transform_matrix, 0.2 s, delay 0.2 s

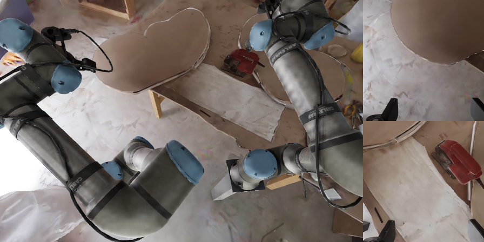R 457 -355 387, 31 10 -94, 27 -96 -1, 87. L 376 369 406, 46 -3 -89, 2 -100 4, 88. Camera -168 13 965, 46 -2 -89, -8 -100 -2
right matrix: 0.909 0.275 0.313 0.457 0.257 -0.961 0.098 -0.355 0.327 -0.009 -0.945 0.387; gripper: 0.087
left matrix: 0.886 0.017 0.464 0.376 0.034 -0.999 -0.029 0.369 0.463 0.042 -0.885 0.406; gripper: 0.088

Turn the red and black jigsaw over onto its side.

right matrix: 0.821 0.548 0.161 0.559 0.502 -0.827 0.253 -0.373 0.272 -0.127 -0.954 0.329
